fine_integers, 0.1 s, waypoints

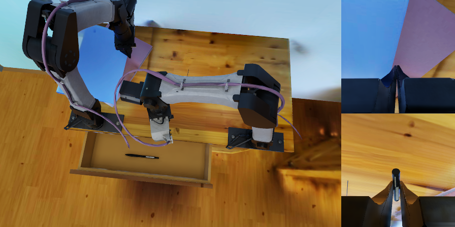R 80 70 63, 0 -2 -100, -28 96 -2, 10. L 297 227 35, 13 -1 -99, 13 -99 2, 0. Camera -136 1 768, 26 3 -97, 12 -99 0
8039,7004,6297,-4383,31098,-251,956,29686,22670,3471,31146,2034,1958,0

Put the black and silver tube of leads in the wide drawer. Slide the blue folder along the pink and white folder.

7983,7187,6855,-4384,31070,-149,0,29197,23479,3897,31375,2097,2198,0
